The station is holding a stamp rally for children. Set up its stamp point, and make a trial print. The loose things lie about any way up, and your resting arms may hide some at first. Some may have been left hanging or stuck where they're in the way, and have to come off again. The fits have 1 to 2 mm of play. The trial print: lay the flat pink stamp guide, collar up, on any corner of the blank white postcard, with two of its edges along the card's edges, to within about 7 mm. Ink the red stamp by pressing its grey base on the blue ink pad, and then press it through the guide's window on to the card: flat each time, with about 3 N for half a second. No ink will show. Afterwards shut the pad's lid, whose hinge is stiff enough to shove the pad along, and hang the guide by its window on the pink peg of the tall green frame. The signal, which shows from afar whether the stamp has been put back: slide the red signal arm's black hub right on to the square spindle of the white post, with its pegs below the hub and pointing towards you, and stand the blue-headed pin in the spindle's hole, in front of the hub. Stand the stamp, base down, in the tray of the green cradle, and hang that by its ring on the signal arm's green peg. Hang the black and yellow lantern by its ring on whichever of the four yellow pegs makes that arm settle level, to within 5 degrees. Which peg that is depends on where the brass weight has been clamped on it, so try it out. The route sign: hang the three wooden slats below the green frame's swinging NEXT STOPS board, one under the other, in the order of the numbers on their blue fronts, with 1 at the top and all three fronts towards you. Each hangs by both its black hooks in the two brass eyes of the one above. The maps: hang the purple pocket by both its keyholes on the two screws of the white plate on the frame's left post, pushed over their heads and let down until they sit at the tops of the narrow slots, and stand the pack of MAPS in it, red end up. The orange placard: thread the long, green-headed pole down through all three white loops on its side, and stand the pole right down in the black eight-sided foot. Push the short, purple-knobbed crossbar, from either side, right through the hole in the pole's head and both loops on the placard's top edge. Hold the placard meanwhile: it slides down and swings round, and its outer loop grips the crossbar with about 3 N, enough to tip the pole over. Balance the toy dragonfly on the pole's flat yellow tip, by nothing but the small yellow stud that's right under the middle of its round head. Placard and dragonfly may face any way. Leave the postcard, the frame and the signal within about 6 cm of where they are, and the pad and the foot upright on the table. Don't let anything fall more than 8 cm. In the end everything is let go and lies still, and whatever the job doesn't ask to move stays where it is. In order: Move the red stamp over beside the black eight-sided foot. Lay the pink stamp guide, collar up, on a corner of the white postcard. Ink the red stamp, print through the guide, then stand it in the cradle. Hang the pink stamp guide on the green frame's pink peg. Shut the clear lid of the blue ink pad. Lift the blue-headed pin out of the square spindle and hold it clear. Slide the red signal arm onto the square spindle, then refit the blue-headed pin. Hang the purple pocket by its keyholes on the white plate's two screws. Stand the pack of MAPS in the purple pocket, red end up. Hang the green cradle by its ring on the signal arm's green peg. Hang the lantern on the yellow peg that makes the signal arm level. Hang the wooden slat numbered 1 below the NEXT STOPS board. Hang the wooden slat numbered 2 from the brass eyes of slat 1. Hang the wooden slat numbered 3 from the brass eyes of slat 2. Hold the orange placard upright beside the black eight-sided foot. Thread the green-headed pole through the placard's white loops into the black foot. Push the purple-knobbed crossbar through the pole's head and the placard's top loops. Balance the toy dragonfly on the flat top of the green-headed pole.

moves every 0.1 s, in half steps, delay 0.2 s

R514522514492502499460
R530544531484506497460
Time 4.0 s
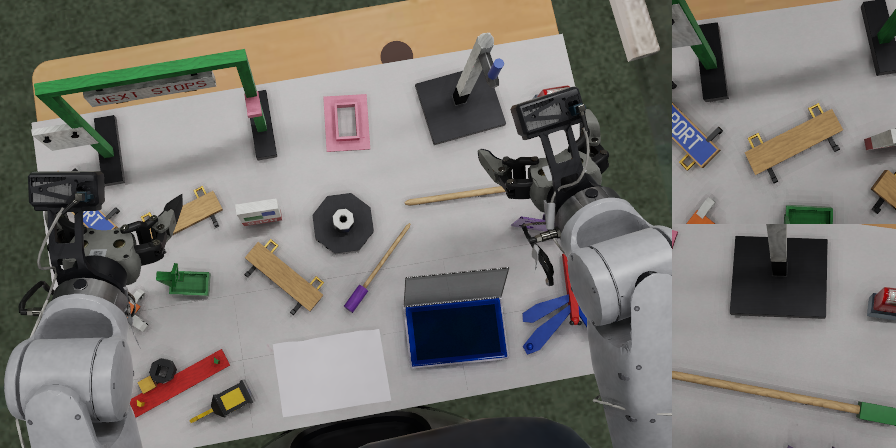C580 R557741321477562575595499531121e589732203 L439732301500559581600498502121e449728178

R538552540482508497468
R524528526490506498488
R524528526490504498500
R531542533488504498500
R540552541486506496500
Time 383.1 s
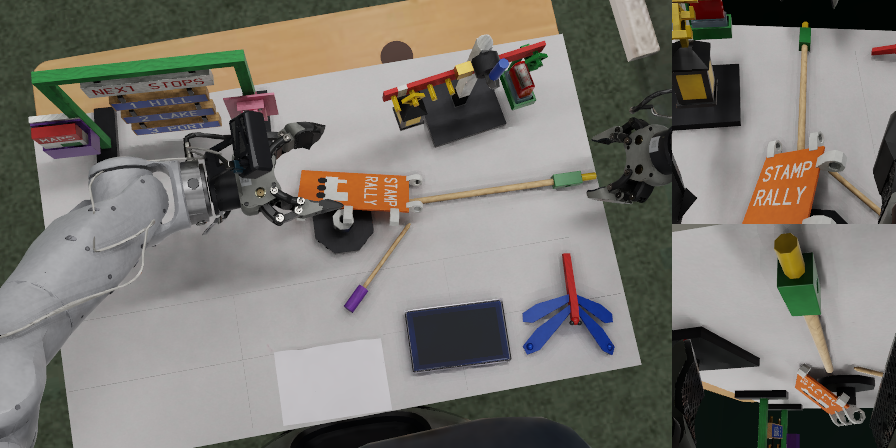C580 R588784317452588505492501400076e626677255 L501744310597510521521497402082e421687242

R440490470501534504500
R438492468501534504500
R436492468501534504500
R435492465501534504500
R431492465501534504500
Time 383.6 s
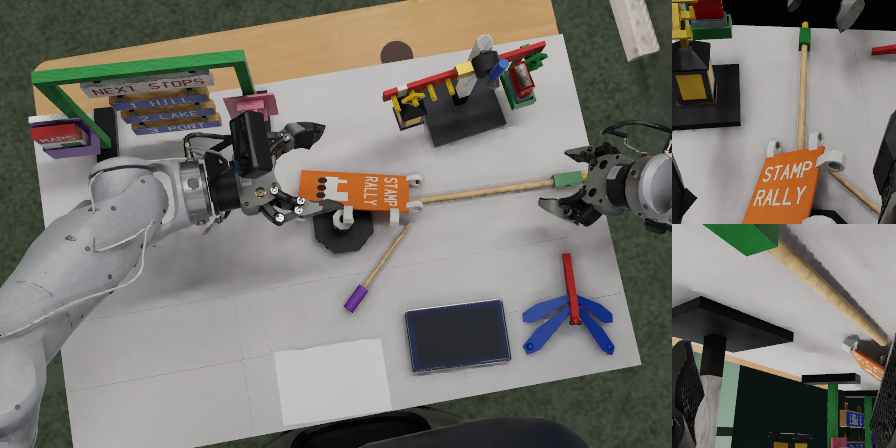C580 R574782312455586525458504409076e634675247 L501744310597510521521497402082e421687242

R429494462499534504500
R453496474499518504500
R449496474499516504500
R445494479502530502500
R448496473499516504500
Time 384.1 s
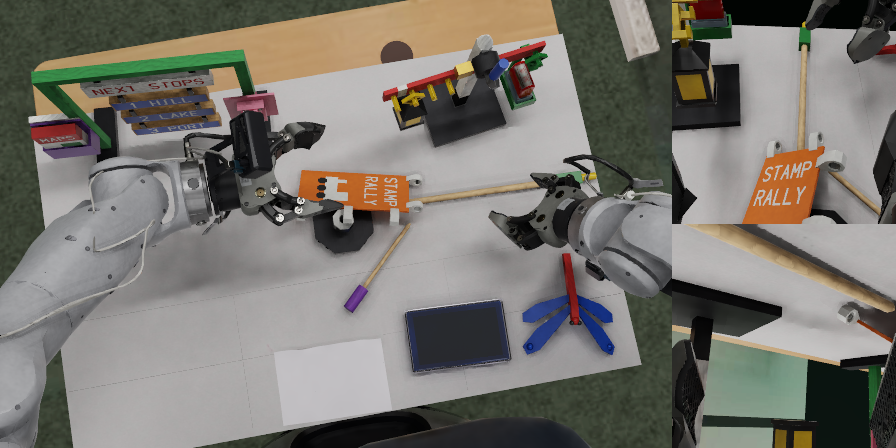C580 R560780307462584539434505425076e634677246 L501744310597510521521497402082e421687242

R446496471501516504500e488536502
R443494477504532503500e477552504
R446500469497518504500
R446502469497516504500
R445494479502532502500
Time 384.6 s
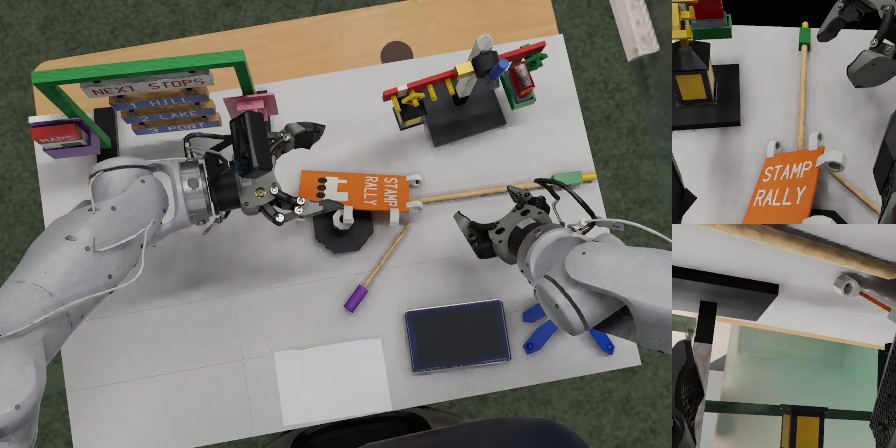C580 R548779303471582549419505442076e630685248 L501744310597510521521497402082e421687242

R420492465501532506500e449580502
R420494465503532507500e445660412
R429500462501534508500
R445508461497544508500e393692319
R471514465493542505500e402640351
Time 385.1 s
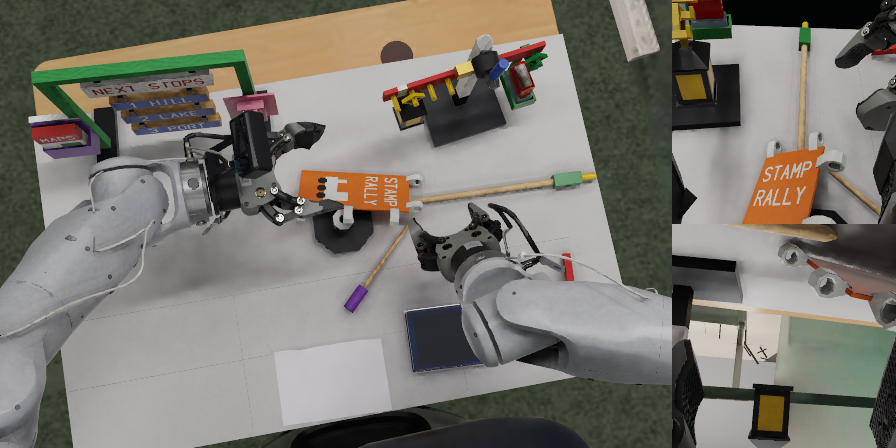C580 R535776300481579558408506460076e621700247 L501744310597510521521497402082e421687242

R481516467491544505500e394610364
R477514468493538505500e398576391
R466510470495526507500
R473504481497516506500
R481502489500512502500
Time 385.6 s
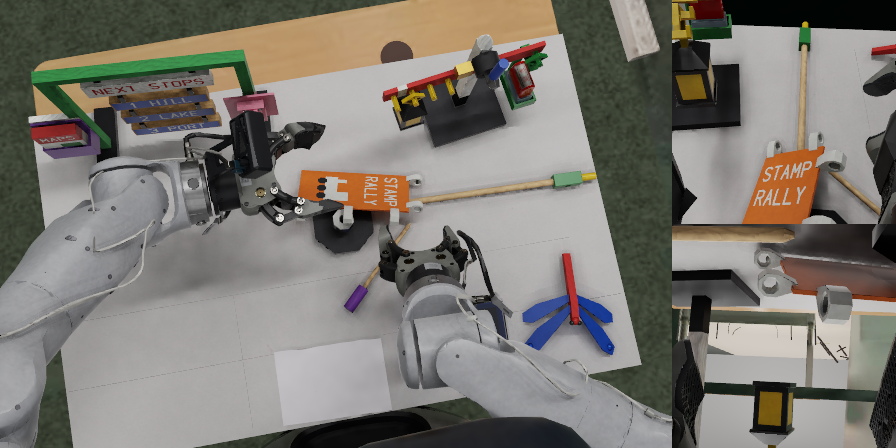C580 R525776295496578562401504489076e598729218 L501744310597510521521497402082e421687242

R485502492500514502500e446516455
R484504487498514502500e444512455
R484504487498512502500
R483502489498512502500
R487500492500512502500e449504462
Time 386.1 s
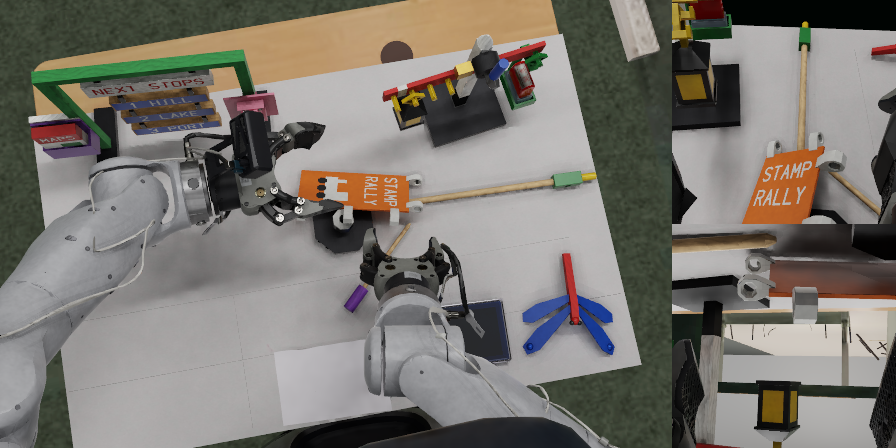C580 R521776293502578563400502501076e585733208 L501744310597510521521497402082e421687242

R491502493500506502500e465502468
R497504493
hold
hold
hold
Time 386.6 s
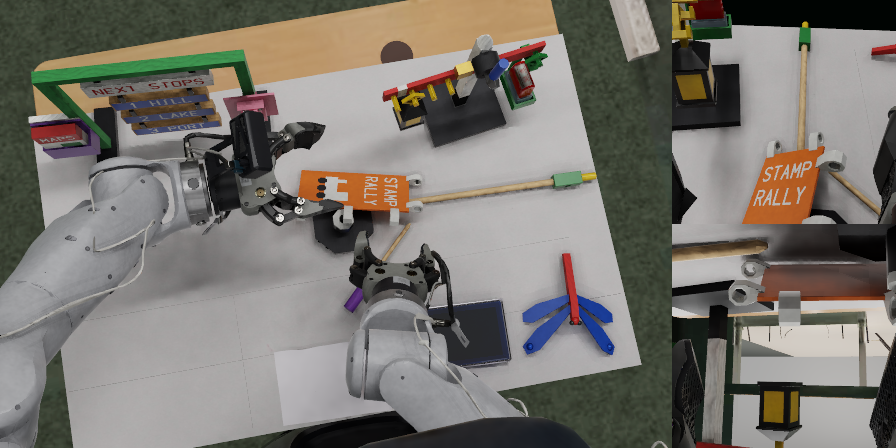C580 R519776291505578562400501507076e578734203 L501744310597510521521497402082e421687242

hold
R502508523498502500460
R504514539498502500460
R505510543502500500473e466500497
R503516531502500500493e461498480
R502524514
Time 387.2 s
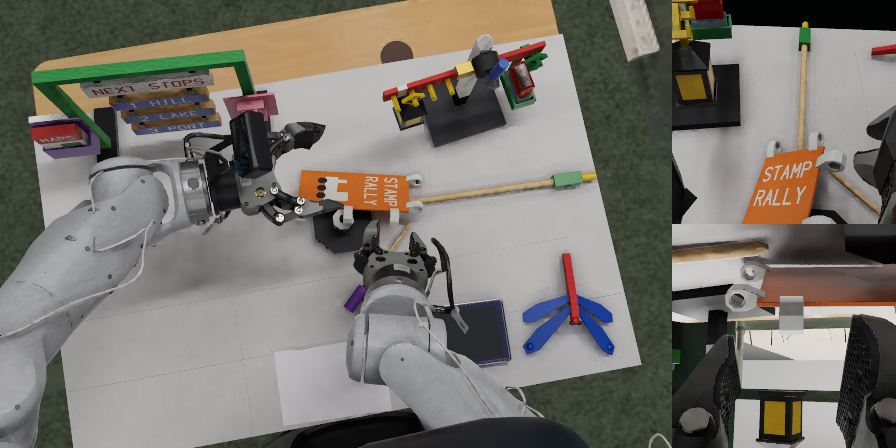C580 R519777295506579561400502507043e577734205 L501744310597510521521497402082e421687242

R500522510
R502516512e468496483
R502512511e460494473
R500514502
R499512504
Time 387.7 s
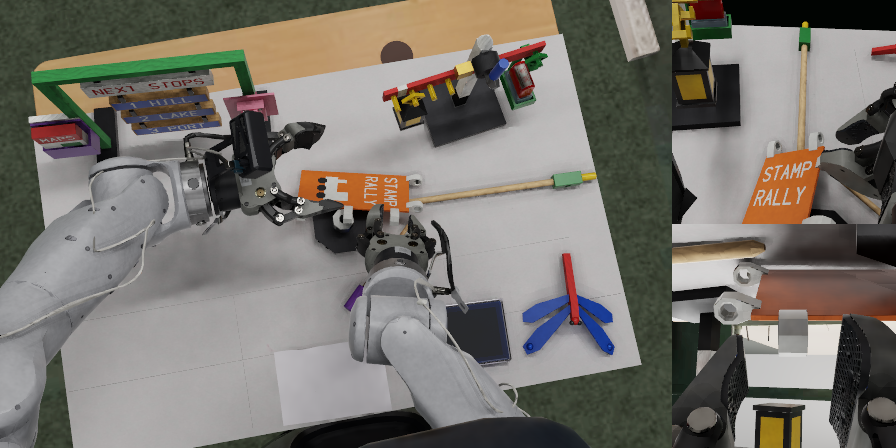C580 R520781301506578563400502507037e570733202 L501744310597510521521497402082e421687242

R501510508
R500510510e473496490
R499506506e472494485
R498506498
hold
